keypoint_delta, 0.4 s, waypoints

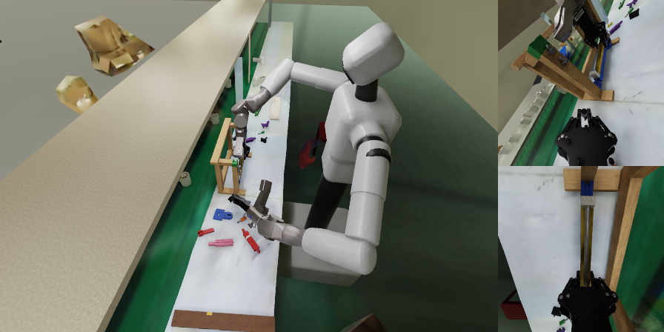R -37 845 905, 1 100 1, -99 0 12, 22. L -61 840 635, -54 31 78, 72 65 24, 14. Camera 906, 0 71 70, 100 0 0

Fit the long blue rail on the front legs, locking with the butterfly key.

R499511501496500501506500500 L500500500490491497510509503
